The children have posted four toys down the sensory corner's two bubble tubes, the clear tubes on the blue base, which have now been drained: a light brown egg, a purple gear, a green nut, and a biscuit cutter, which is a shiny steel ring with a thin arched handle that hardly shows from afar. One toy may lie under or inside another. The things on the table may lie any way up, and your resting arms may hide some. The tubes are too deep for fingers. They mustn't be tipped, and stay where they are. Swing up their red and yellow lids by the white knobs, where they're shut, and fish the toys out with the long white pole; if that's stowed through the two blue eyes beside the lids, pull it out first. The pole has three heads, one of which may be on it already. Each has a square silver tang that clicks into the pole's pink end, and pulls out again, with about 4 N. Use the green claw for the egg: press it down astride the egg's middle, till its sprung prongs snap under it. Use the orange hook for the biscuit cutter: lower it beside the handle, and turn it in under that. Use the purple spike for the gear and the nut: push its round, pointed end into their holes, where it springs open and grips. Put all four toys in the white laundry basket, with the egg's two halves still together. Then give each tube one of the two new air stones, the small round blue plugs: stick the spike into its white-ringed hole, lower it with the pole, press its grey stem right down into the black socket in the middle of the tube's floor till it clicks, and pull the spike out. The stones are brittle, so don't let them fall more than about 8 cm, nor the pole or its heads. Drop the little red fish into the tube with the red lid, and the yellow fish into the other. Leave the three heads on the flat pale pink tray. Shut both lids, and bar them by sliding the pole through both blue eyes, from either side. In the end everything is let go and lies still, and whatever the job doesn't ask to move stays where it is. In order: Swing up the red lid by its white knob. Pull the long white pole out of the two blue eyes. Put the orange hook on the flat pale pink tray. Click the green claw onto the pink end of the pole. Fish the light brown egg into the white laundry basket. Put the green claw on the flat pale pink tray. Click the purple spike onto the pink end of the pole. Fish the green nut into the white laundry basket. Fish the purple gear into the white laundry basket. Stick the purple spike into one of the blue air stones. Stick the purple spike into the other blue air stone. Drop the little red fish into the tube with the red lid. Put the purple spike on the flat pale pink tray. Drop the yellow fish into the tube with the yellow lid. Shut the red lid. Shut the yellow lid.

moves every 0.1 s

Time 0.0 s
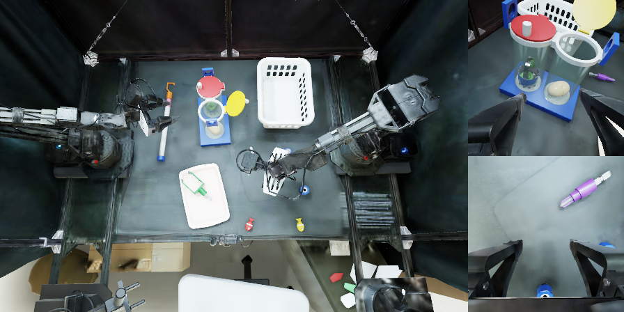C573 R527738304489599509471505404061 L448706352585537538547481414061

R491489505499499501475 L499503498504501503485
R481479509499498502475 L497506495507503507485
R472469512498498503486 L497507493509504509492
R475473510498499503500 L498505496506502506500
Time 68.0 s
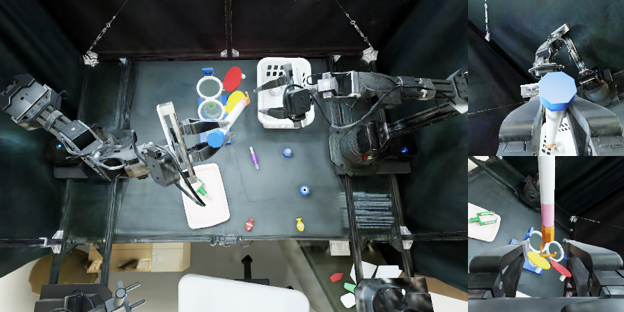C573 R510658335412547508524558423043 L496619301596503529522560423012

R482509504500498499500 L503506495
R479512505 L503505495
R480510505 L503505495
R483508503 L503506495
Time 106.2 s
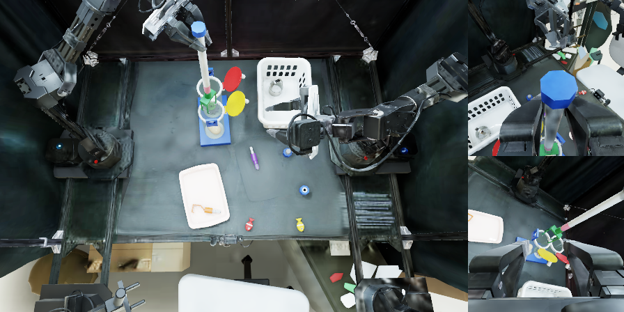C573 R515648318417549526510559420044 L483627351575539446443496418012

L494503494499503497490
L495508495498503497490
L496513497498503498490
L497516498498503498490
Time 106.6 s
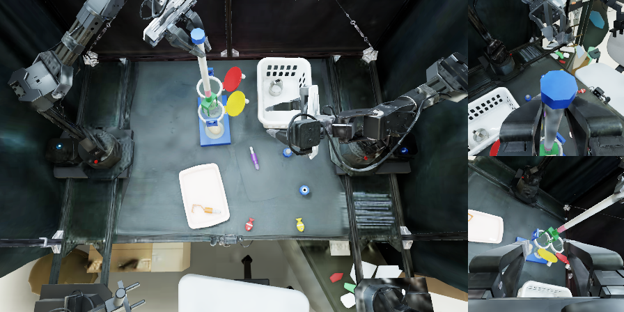C573 R515648318417549526510559420044 L482631350574538444440497420012

L497521498498504498490
L497525496498505498490
L497530497498505499490
L497532497498505499490
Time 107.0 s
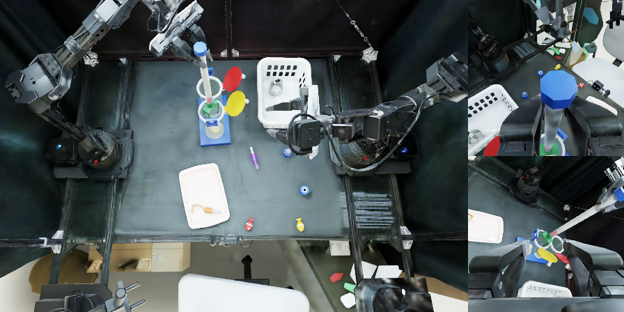C573 R515648318417549526510559420044 L482642350570538440436497423012

L496520497498504499490
L496516498497503499490
L496515497498503498490
L496515497498503498490
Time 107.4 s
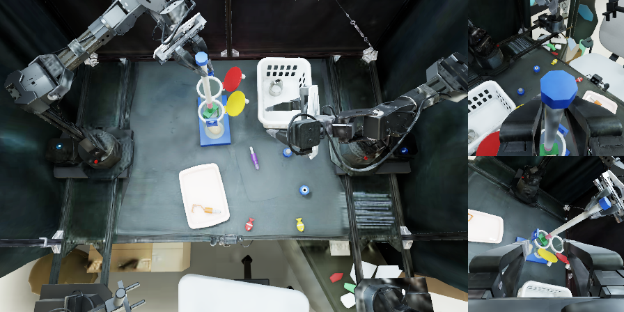C573 R515648318417549526510559420044 L481651350568538437433497426012

L497512497498503498490
L497505497498502498490
L497504498497501499490
L497504497
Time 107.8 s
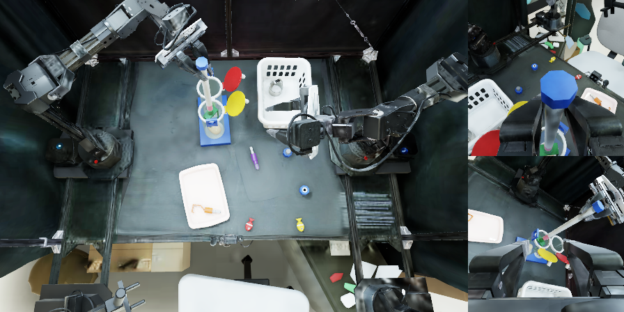C573 R515648318417549526510559420044 L481655350567538436432497427012

L498504498
L498504498498501498490
L497504497498501498490
L497503497498500498490
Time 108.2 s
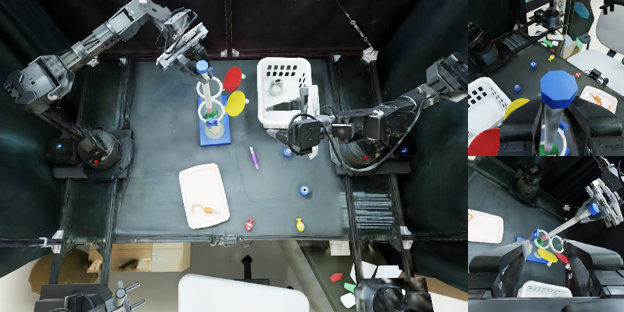C573 R515648318417549526510559420044 L481658350566538435431496427012

L497500497
L498497497
L498495498498501498490
L498496498498501498490
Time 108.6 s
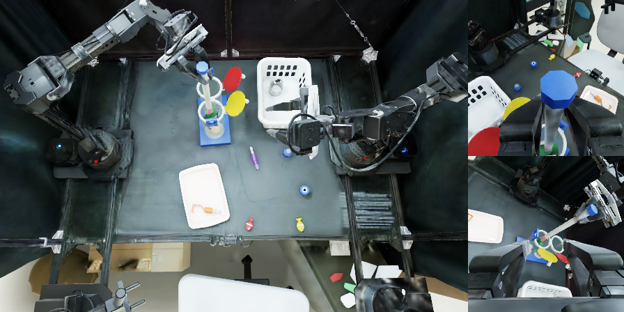C573 R515648318417549526510559420044 L480659350566538436432496427012

L498495498498501498490
L498495497498501498490
L498495497498500498490
L499495497498500498490
L498495498498500498490
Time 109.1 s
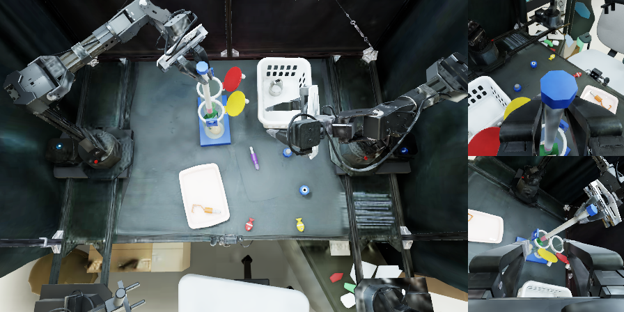C573 R515648318417549526510559420044 L480659350566538436432496427012

L498495498
L498495498
L498496498498501498490
L498495498498501498490
L498495497498501498490
L498495498498500498490
L499495497498500498490
L498495498498500498490
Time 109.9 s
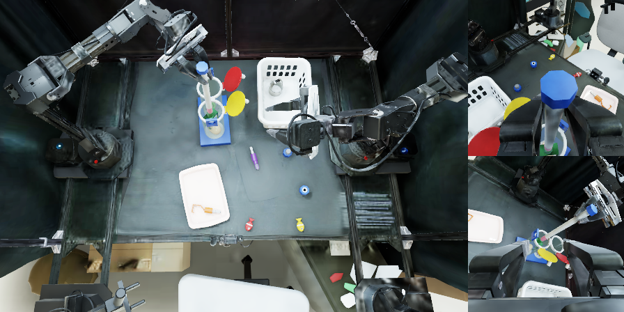C573 R515648318417549526510559420044 L480659350566538436431497427012

L498495498498500498490
L498495498498500498490
L497498497497500497490
L496502495496500496490
L496505496496500496490
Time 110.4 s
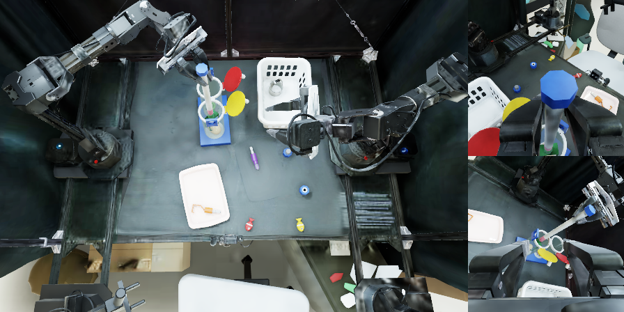C573 R515648318417549526510559420044 L480660349567537435431497427012

L497508497497500497490
L498509497498500498490
L498508497498500498490
L498510498
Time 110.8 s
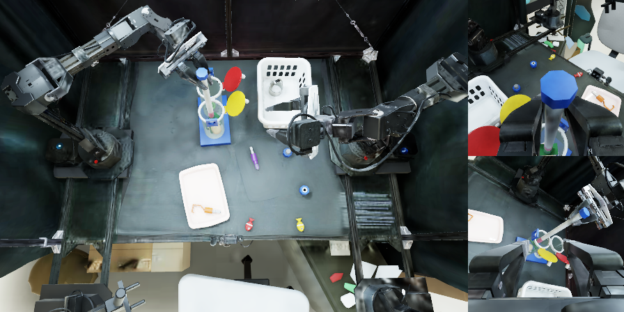C573 R515648318417549526510559420044 L480665349567536435431497427012

L498510497
L498510498
L499511498
L499506498497500499490
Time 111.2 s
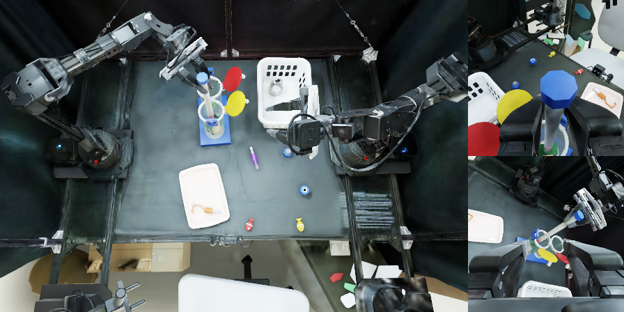C573 R515648318417549526510559420044 L480669349567536435431497427012

L499500498497500499490
L499499499497500498490
L499498498497500498490
L499491498
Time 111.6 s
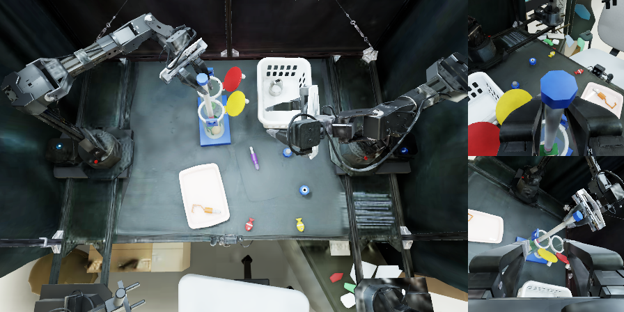C573 R515648318417549526510559420044 L480670349567536435431497427012

L499486499
L499479499
L500472499
L500469498
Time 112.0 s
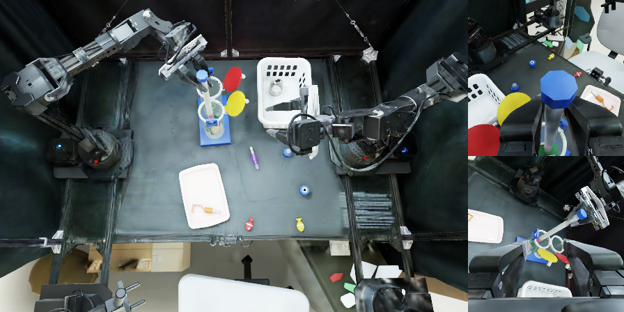C573 R515648318417550526510559420044 L480665349567535435432496427012

L501466499
L501465499
L501465498
L500476497
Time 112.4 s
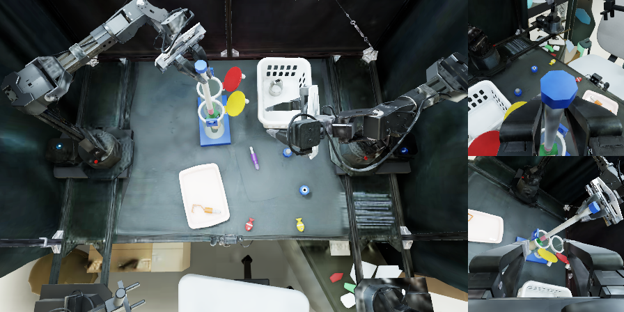C573 R515648318417550526510559420044 L480656349568535436432497427012

L501487498
L500493498
L501494498
L501495498
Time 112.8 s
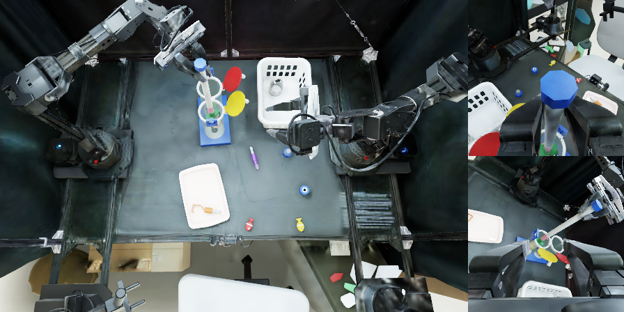C573 R515648318417550526510559420044 L480654349568535436432497427012

L501495498
L500495498
L500495497
L500495497
L501496498
L500495497
L500495497
L500495497
L500495498
L500495497
L501495498
L501496499
L501496498
R502507497507496500517 L501481498
R504515495514492499517 L501465498499501500490
R504511495512493499509 L501470498
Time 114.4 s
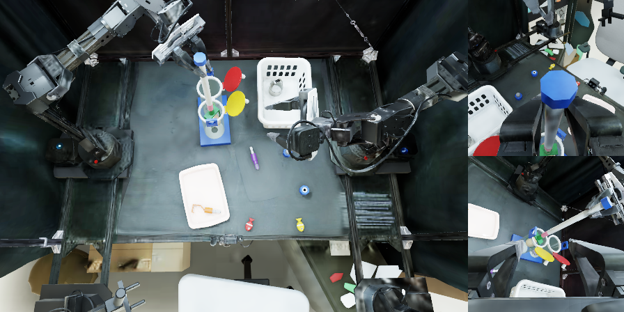C573 R516651318416548527514566426059 L480648349568534435432496427012

R505510492513492499500 L501470499
R505511492517490498500 L501466499
R506513491520488498500 L500459499501500500490
R507513491520488498500 L500458499
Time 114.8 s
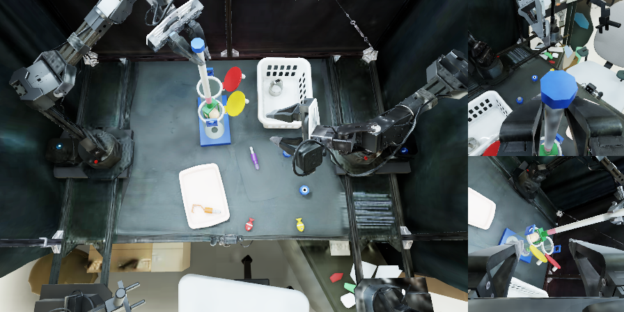C573 R517655316415545527522578441059 L481637350568535435432495426012

R505509493513492499500 L501473498
R504509493513492499500 L501474498501497499490
R505510493517491498500 L502470499500492500490
R507513492520489498500 L502467500500485499490
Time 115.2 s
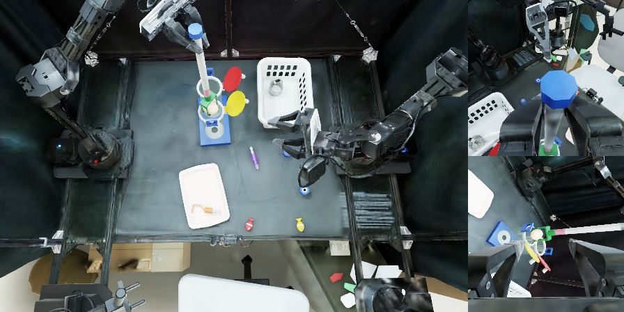C573 R519659314413540527529588462059 L481626350572536441438495422012

R507513491520488498500 L502469501500481499490
R507513490520488498500 L501468494503480498490
R507513491521488498500 L501467489505479496490
R506513491519489498500 L504471476509484494490
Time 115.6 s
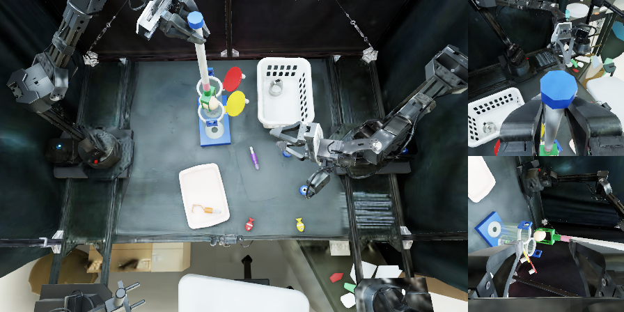C573 R521664312410537525534593487059 L483618350583537459457496410012

R505511493516491499500 L505476467512489494490
R505509494514492499500 L506480462512493494490
R505509493514492499500 L506486461511495493490
R505509493514492498500 L505491461510495492490
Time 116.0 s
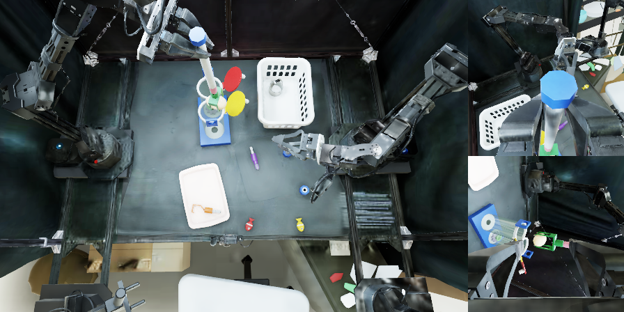C573 R523667311408533522536593507059 L486612337589537472466510406012

R505510493514492498500 L506498461508495493490
R503506495509495499500 L505502475505497496490
R503506495509495499500 L504503475505498496490
R504507494512494499500 L505504473505496495490
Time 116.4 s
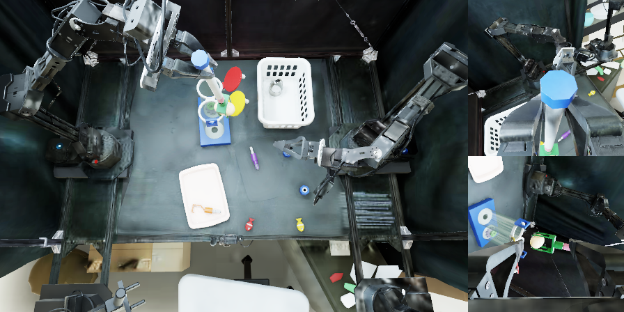C573 R524670310407532520536590524059 L488611325592533480472520406012

R505509493513492499500 L505503462505497493490
R504506494509494499500 L502502471504499495490
R503506495510494499500 L503504474505498495490
R504506495512494499500 L504504474505496494490
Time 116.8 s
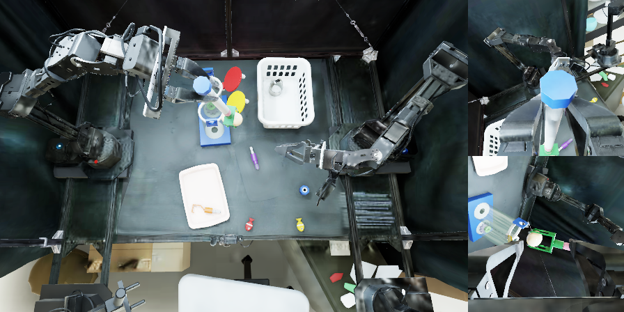C573 R525673309406530518535586538059 L490612313595528483476526406012

R505507494513493499500 L504504462506498493490
R503506494509494499500 L502503471505499495490
R502503497505497500500 L503504474506498495490
R501500497 L506507473506496494490
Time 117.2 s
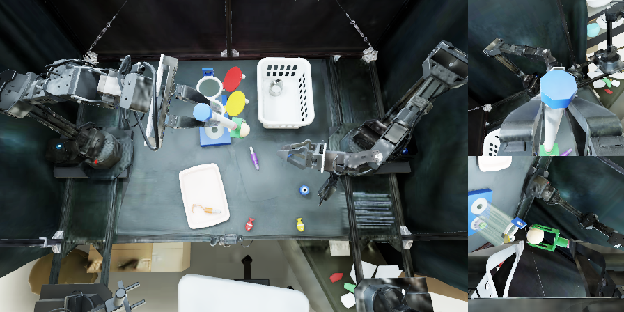C573 R526674308406529516533582547059 L491612302597522486480531407012

L507509463507497493490
R501500498 L507509469507499495490
L506508471508498495490
R500501498 L506507471508496493490
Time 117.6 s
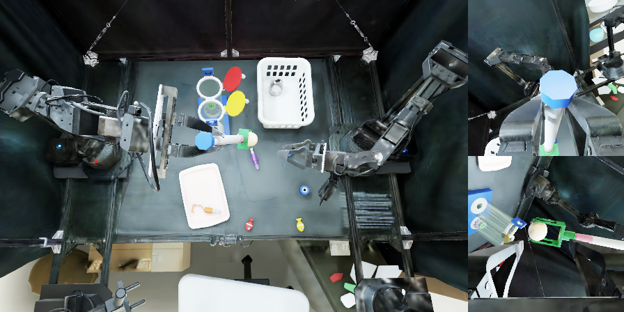C573 R526674308406529516533582547059 L493614291598516490485537408012

R500500498 L505508464509497493490
L504507470508499495490
R501501498 L504505478507498495490
L504502484506497495490
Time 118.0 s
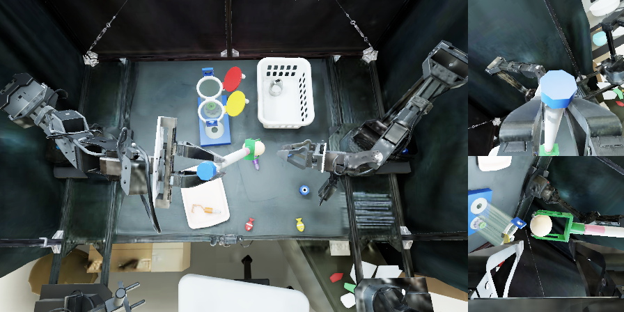C573 R526674308406529516533582547059 L494616280599511493488543411012

R500501498 L503501483506498495490
R500501498 L501500483505499496490
R501501498 L501497488504498496490
R501501498 L500495491503498496490
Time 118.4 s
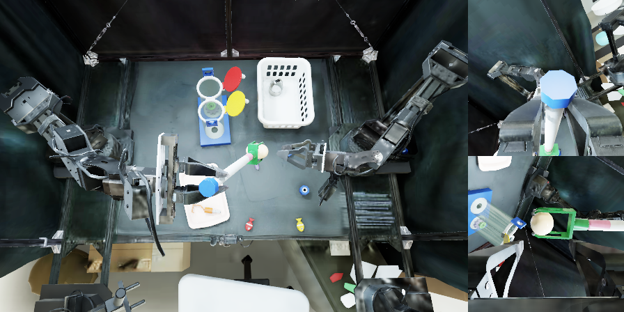C573 R526674308406529516533582547059 L495617275599509494490547412012

R501501498 L500494493503499496490
R501501498 L501495495503499497490
R500501498 L500495495502499497490
R500500498 L500495495502499497490
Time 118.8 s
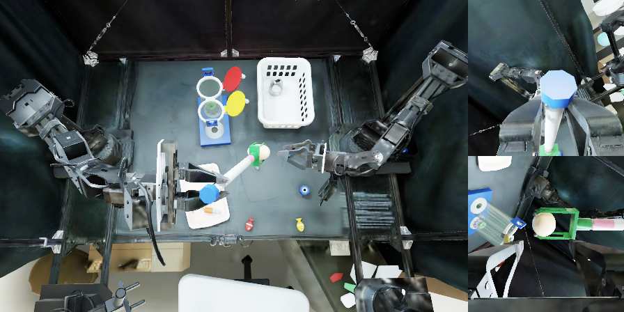C573 R526674307406529516533581548059 L495617272600508495492549413012

L500495494502499497490
L499494496502499497490
L499495500502499497490
L499494501
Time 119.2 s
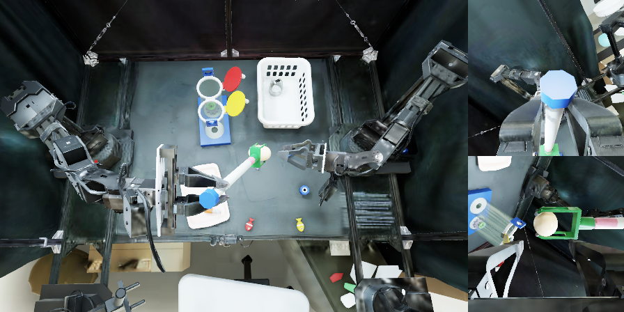C573 R526674307406529516533581548059 L495617271600507496493550414012

L499495501
L499495500
L500496501
L499496501
L499496501
L500496500
L499495501
L499496501
L499496501
L499496501
L499496501
R489503501 L499496501
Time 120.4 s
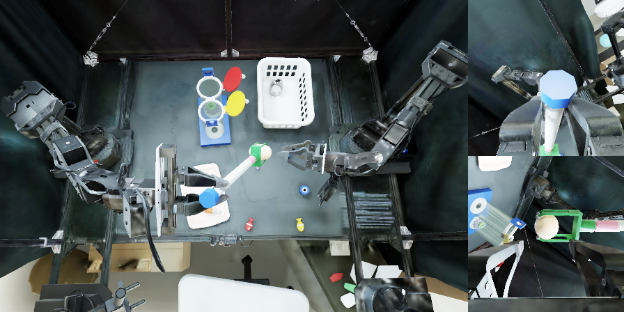C573 R526675307405529515533581549059 L495617271600506496494551414012

R478506501499500501500 L499497501
R473506504 L499497500
R473504505498501502500 L499497500
R476500504498501502500 L499497500
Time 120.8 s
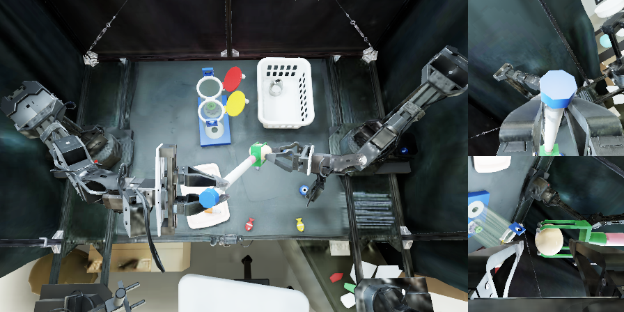C573 R519678307406529515533581549059 L495617271600506496494551414012

R477499504 L499497500
R478499505 L499497500
R479499505 L499496501
R486497503498500502495 L500498501
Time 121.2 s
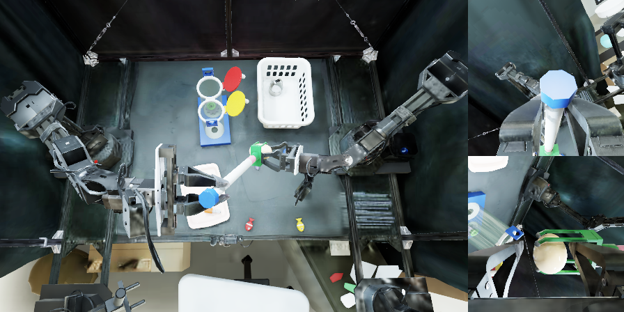C573 R511681308406529515533581549059 L495616271600505496494551414012

R492494503498500502495 L500498501
R496493501498500502492 L500498501
R497493501498501502492 L500498502
R498494501498501501492 L500498501
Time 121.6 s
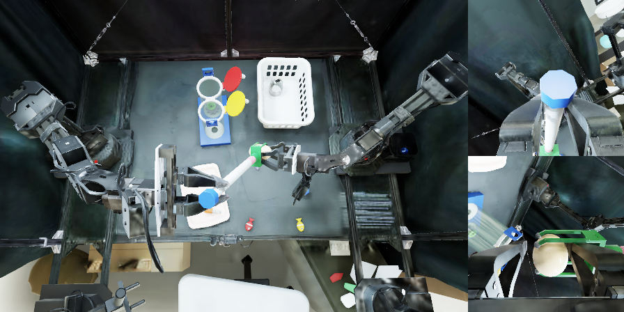C573 R510681308405528515532581549049 L495616271600505496494551414012

R498494502498501501492 L500498501
R498494502498501501492 L500498502
R498493501498501501492
R498493502498501501492 L500498502
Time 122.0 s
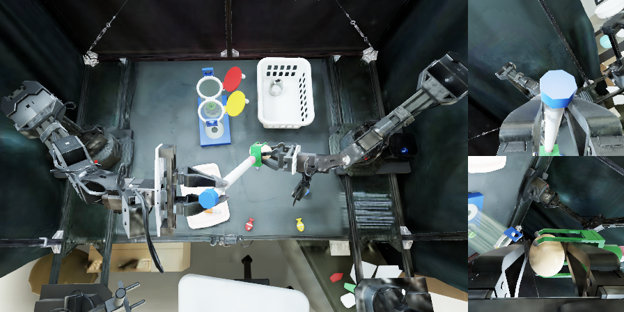C573 R510681308405529515532581549040 L495616271600505496494551414012

R498493502499501502492 L500498501
R498493502499501502495 L500498501
R499494503499501501495 L500498501
R506495501498501501506
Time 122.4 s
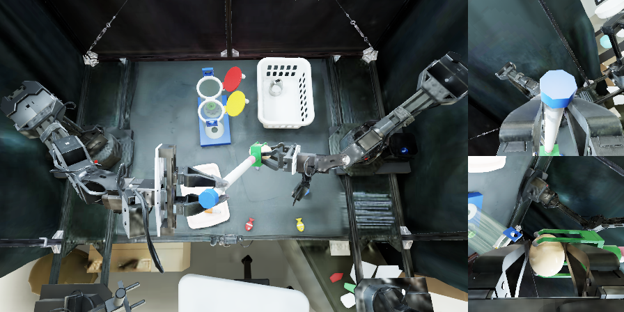C573 R510681308405528514532581549039 L495616271600505496494551414012

R513495499
R518494498 L500498501
R519494498
R520492499
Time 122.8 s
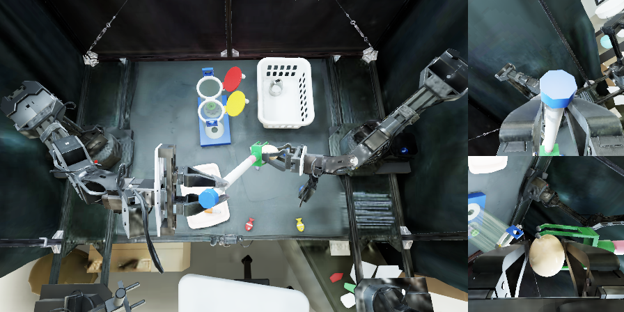C573 R515680307405528515532582548039 L495616271600505496494551414012

R520493499
R517494499
R514494499
R512495499
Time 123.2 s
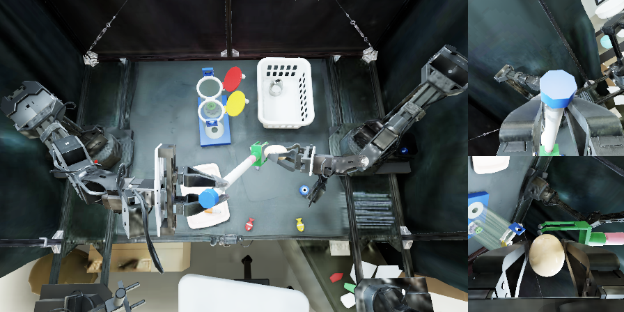C573 R521678306405528515532582548039 L495616271600505496494551414012

R511495499
R510495500
R509495500
R508496500
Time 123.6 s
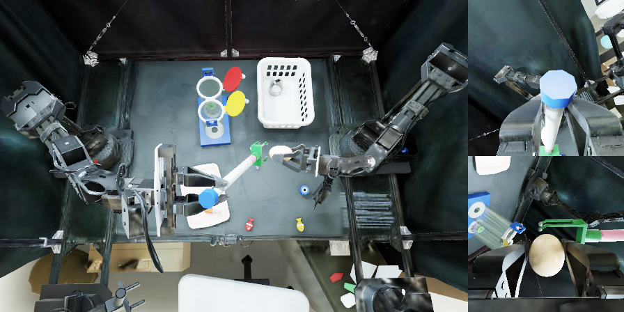C573 R524677306405528515532582548039 L495616271600505496494551414012

R507496500
R507496500
R506497500
R504497501
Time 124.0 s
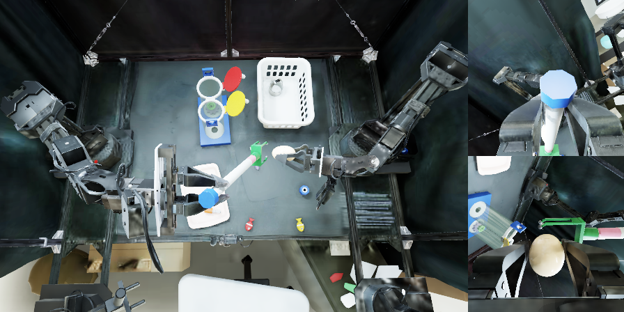C573 R525676305405528515532582548039 L495616271600505496494551414012

R502498501
R502498502
R501498502
R502498502
R501497502
R501498502
R501498501
R501498502
R501498502
R501498501
R501498502
R501498502
R501498501
R501497501
R503501514494505497500 L500501500500500500506
R505504527489510493500
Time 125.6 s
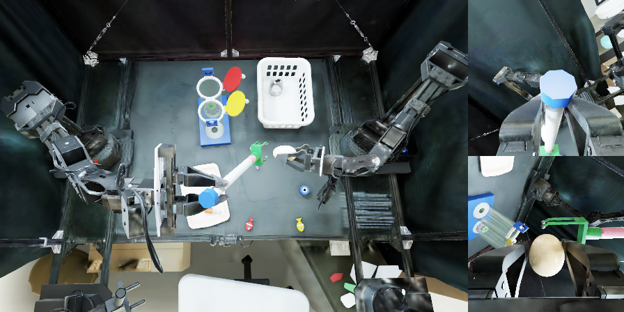C573 R526677306406530515533582546039 L495616271600505496494551414012

R506509536486514491500
R506510537484516491500
R506510533483515491500
R506511532483514491500
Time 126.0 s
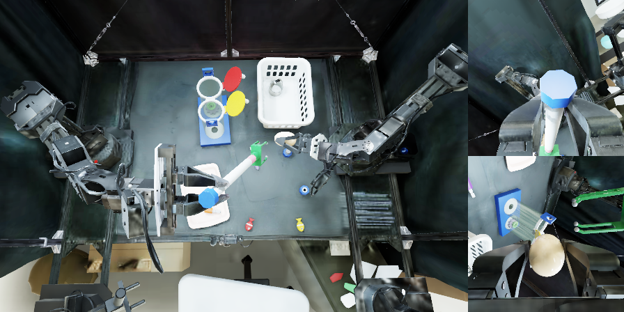C573 R528684320416547526553581524039 L495616271600505496494551414012

R506511532483514491500
R506511533483515491500
R506511532483515492500
R506511532484515492500
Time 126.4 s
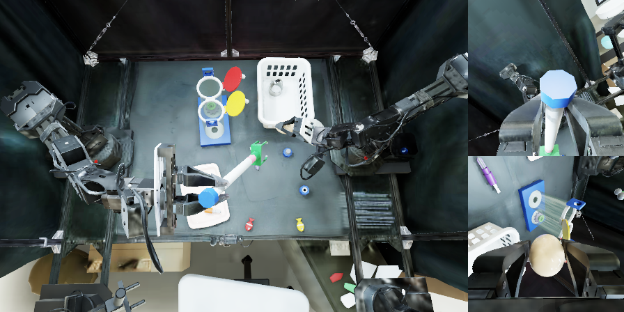C573 R531691332429563531566575500039 L495616271600504496494551414012

R506512531484515492500
R505513530483515492500 L500502499
R504513531483515493500 L500502499
R504513531483515493500
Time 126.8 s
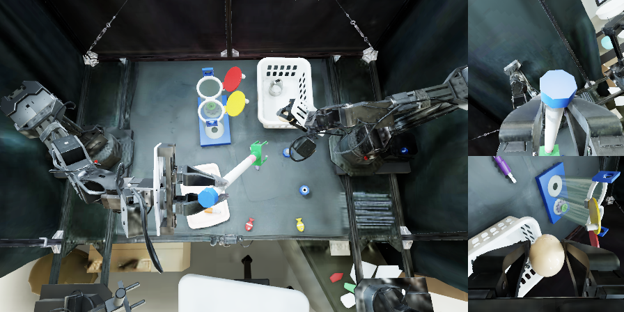C573 R533697344444577531574563476039 L495616271600504496495551414012

R504512531484515493500
R504513530484515492500
R505513530484515492500
R504512531484515493500
